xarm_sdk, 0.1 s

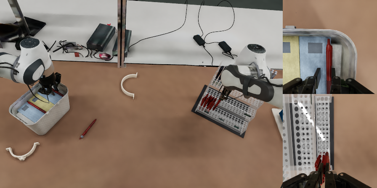R 600 -526 200, -1 -1 -100, -85 52 0, 9. L 659 343 134, 6 -3 -100, 85 -53 6, 25. Camera -10 -6 1097, 57 -9 -82, -3 -100 9
right.set_servo_cartesian([600.3, -526.0, 200.3, 179.9, -0.8, -121.3])
right.set_gripper_position(83)
left.set_servo_cartesian([659.4, 343.3, 134.2, 176.3, -0.5, 58.2])
left.set_gripper_position(245)

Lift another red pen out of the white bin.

right.set_servo_cartesian([600.1, -526.1, 201.2, 180.0, -0.8, -121.4])
right.set_gripper_position(0)
left.set_servo_cartesian([662.8, 339.6, 134.6, 176.2, -0.2, 58.4])
left.set_gripper_position(244)
